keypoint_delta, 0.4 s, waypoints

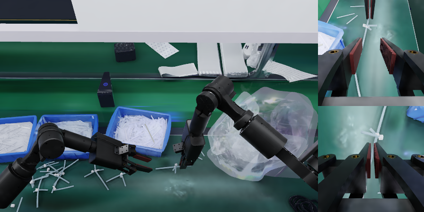R 84 893 448, -11 99 -1, -12 -1 99, 5. L -48 862 433, 74 67 7, 9 0 -100, 32. Camera 973, 0 78 63, 100 1 0

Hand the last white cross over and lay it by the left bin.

R515546496500499504501500495 L500500500499500504500500495
